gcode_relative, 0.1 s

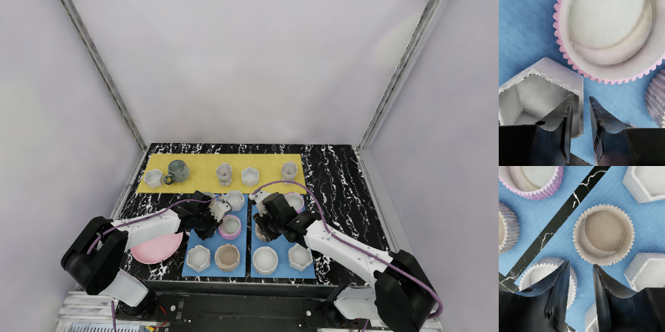R 241 -85 113, 46 42 -78, 68 -73 0, 24. L 260 132 28, 30 -35 -89, -76 -65 0, 15. Camera -121 -54 885, 65 4 -76, 4 -100 -2

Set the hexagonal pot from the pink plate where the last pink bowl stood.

T2 G91 G1 X-0.5 Y0.8 Z13.7 A-0.1 B-0.1 C0.0 S23.8
